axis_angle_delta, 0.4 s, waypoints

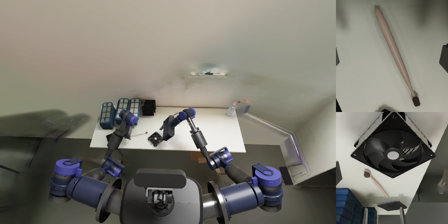R 467 63 91, 0 49 -87, -100 0 1, 90. L 488 291 64, 8 2 -100, 99 -12 7, 89. Camera -150 -33 1322, 56 3 -83, 4 -100 -1

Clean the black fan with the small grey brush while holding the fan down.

right position: 0.0 0.0 0.0; rotation: -0.91 0.42 0.01 0.1
left position: 1.2 -3.7 -0.7; rotation: -0.09 -0.08 0.99 21.9
